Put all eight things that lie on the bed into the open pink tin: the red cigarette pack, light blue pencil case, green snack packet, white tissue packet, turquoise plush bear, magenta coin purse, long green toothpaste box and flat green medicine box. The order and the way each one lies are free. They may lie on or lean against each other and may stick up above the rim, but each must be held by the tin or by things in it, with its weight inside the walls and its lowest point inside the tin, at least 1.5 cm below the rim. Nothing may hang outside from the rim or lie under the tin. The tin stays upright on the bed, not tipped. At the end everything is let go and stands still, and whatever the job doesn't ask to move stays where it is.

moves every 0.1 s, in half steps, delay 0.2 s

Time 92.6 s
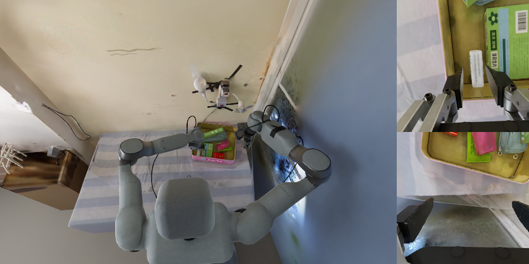C558 R572790414498598521489479597100e618689324 L501814411504598520599500485039e422714355

L502482500502502500531e492506497
L498500498500500500520e494516499
L500502498500500498510
hold
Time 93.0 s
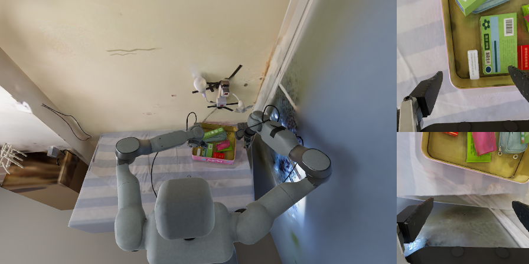C558 R572790414498598521489479597100e618689324 L501809411504598521599500484088e420711354

hold
hold
hold
L496502497e498500500
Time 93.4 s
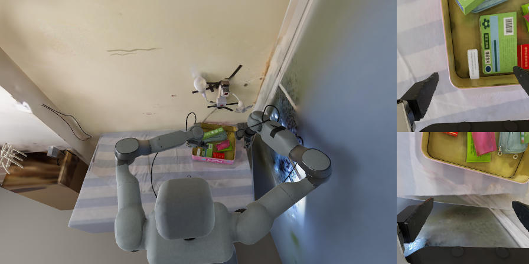C558 R572790414498598521489479597100e618689324 L501809411504598521599500484090e419712354

L486506486502502502500e488500496
L472514472505504507500e475502492
L462522452507506507500e461504487
L457526433507510507500e448504483
L453526419507512505500e440504478
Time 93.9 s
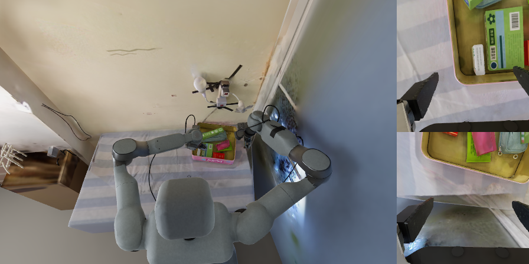C558 R572790414498598521489479597100e618689324 L497810407502597525598503483090e414712352

L457524405508514503500e435504473
L460520392506516501500e434504469
L468514381506516499500e436504465
L474504379505514495500e438504463
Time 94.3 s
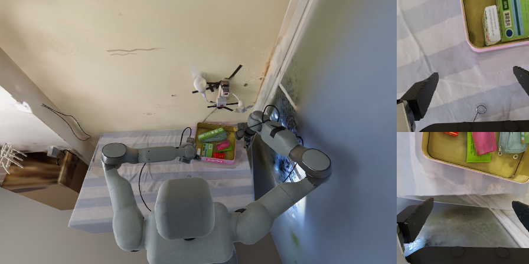C558 R572790414498598521489479597100e618689324 L488814391502595532597506475090e402713347

L482498378503514492500e442504464
L487492391503512492500e450502465
L493490402501510492500e462502470
L496490425499506494500e471502478
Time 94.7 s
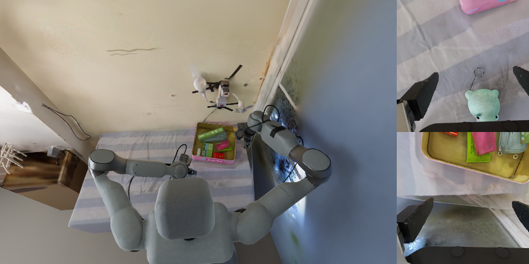C558 R572790414498598521489479597100e618689324 L484814369510593536594503467090e391714340

L496494453e482500485
L498498482e493500493
L499500496
hold
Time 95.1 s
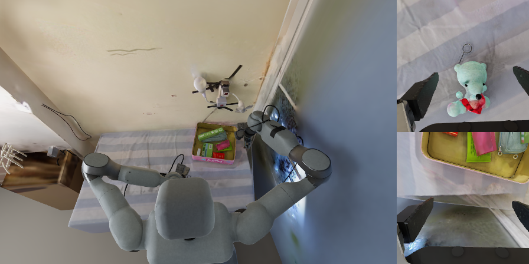C558 R572790414498598521489479597100e618689324 L483812359513593535593500464090e387715337

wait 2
L498530500500498498500
L498560500500494498500
L493562495498492502500
L497556495
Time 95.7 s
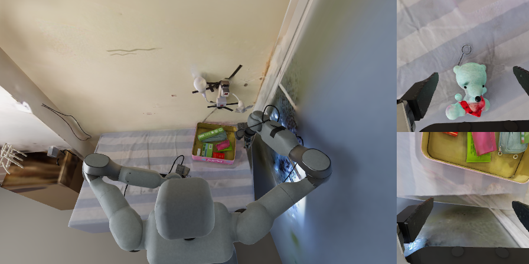C558 R572790414498598521489479597100e618689324 L483819360513592536594499467090e388718337

L498554500
L497552495
L499540496
L498530498
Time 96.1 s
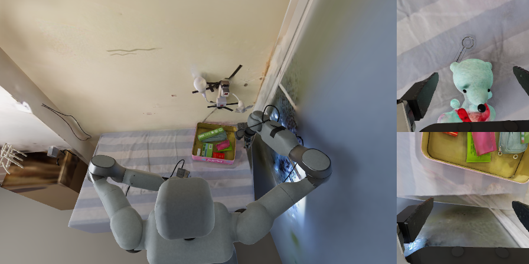C558 R572790414498598521489479597100e618689324 L483827359512592536595500468090e390723338

L498524500
L498514500500500500460
L500504500500500500460
L500502500500500500460
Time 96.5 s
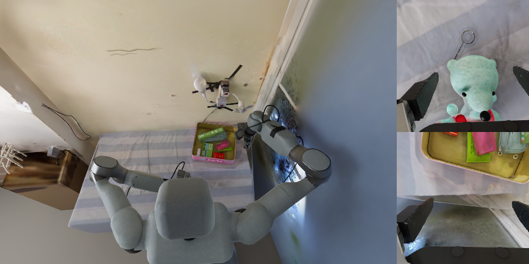C558 R572790414498598521489479597100e618689324 L483832359512593536595500468070e390726338

L500502500500500500460
L500500498500500500460
L500502498498500500461
L500502498498500500463
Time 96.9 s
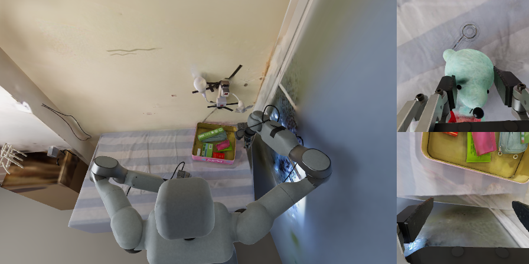C558 R572790414498598521489479597100e618689324 L483832359512592536595500468038e390726338

L500500500500500500463
L500500502500500500463
L500484502
L500468500
L500442502
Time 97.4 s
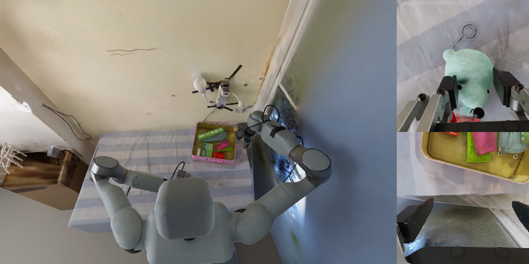C558 R572790414498598521489479597100e618689324 L483831359512593535595499468038e390724338

L502428502
L505428509
L507436511
L505464511
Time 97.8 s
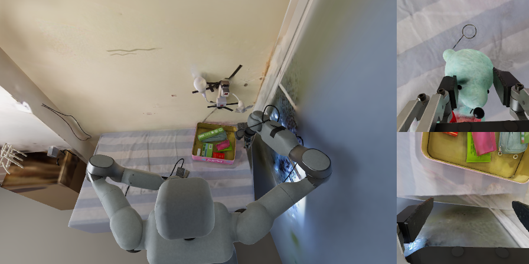C558 R572790414498598521489479597100e618689324 L483818359512593535595499468038e388719338

L503486506
hold
hold
L513494526500498498490
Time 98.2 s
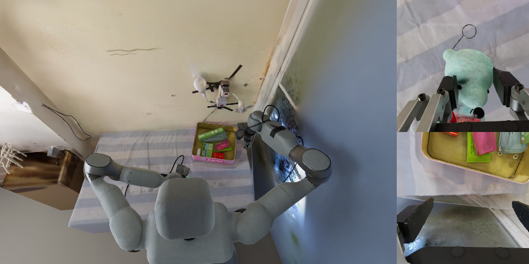C558 R572790414498598521489479597100e618689324 L484815360513593535595499468038e389716338

L527488552499496496490
L539482572501496494490
L523488550
L524490546501496496490
L531488553499496496490
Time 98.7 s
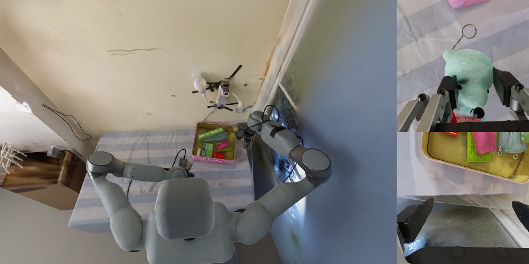C558 R572790414498598521489479597100e618689324 L489813370515592535595496470037e392716341

L537482572501494494490
L523488550501496496490
L524490548501496496490
L531490553499496496490
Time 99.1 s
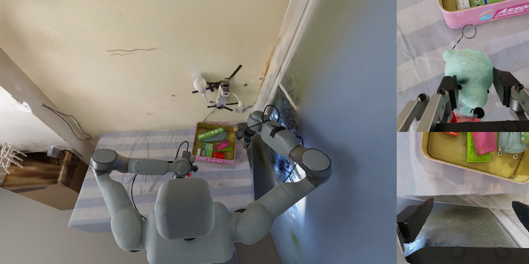C558 R572790414498598521489479597100e618689324 L495810380516592535596493473037e396715344

L535486565499494494490
L535488569501494494490
L535492569501494494490
L537496568499494494490
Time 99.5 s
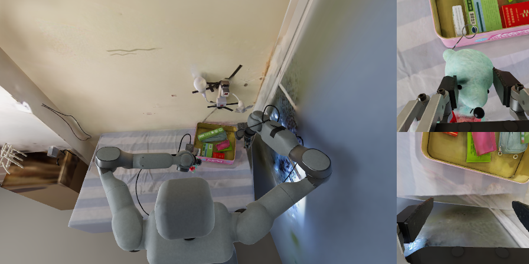C558 R572790414498598521489479597100e618689324 L502808392519592535596489476037e402716347

L535496569499494494490
L535496569499494494490
L535496569499494496490
L522498545
